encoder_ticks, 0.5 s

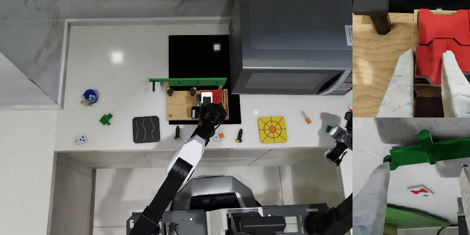R joints -16 115 -55 10 -11 -158, 340 -450 49, 28 -27 -92, 64 77 -3, 57. L joints -34 141 -80 -20 24 -23, 508 94 41, 82 -1 -57, -2 -100 -1, 21. Camera 59 219 1336, 28 -1 -96, -3 -100 0
1871,3356,1424,2165,1920,253,57,1660,3652,1135,1824,2324,1785,21

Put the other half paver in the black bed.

1871,3356,1424,2165,1920,253,58,1659,3672,1097,1840,2326,1781,0
